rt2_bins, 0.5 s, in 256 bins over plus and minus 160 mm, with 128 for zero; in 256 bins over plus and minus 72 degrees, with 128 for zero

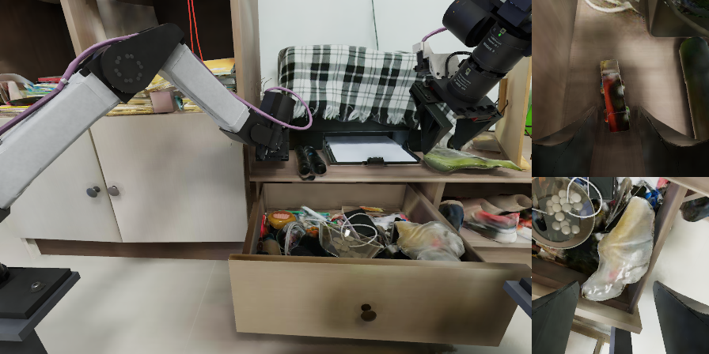R 270 -293 126, 52 19 -83, 33 -94 0, 69. L 509 34 19, 94 1 -35, 1 -100 -2, 39. Camera -244 -9 289, 91 8 -41, 7 -100 -4

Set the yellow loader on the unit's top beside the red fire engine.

0 128 128 128 128 128 128 50 126 127 131 127 128 128 137
